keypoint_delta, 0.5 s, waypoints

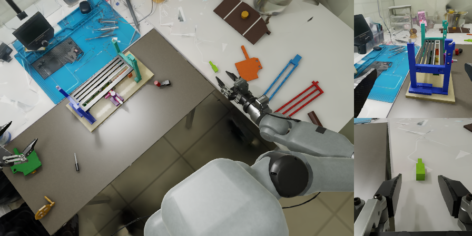R 182 1038 460, -49 35 80, 85 0 53, 48. L -481 861 197, 52 17 84, 85 0 -53, 99. Camera 1074, 0 96 26, 100 0 0

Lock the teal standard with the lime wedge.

R484537529501479510494480504 L500500500503500497495501502
